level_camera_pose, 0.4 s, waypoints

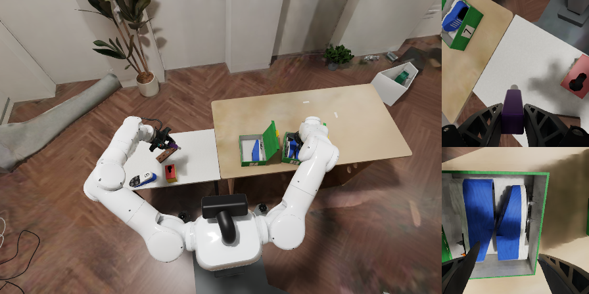R 411 1202 677, 0 97 26, -98 -5 20, 65. L -281 1082 607, 42 89 16, -67 42 -61, 20. Camera 1316, -2 88 48, 100 2 0
R603801419500597526402495520065 L430770402542589516433542439020

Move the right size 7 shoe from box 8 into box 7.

R603801423500597526402495520066 L430771402542589516433542439000
